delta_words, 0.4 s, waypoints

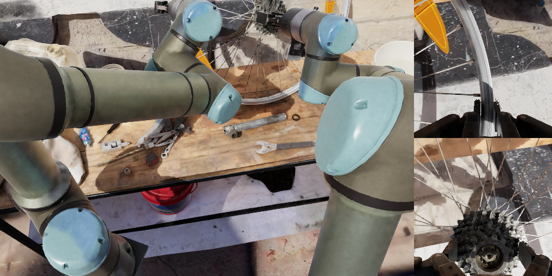R 190 558 813, -28 44 85, -95 -23 -19, 81. L -89 515 800, -27 44 86, -96 -22 -19, 18. Camera 841, 0 82 57, 100 0 0

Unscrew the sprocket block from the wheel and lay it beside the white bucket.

R left 1 up 1 away 1 tipaway 0 close 3 L right 0 tipaway 0 close 18
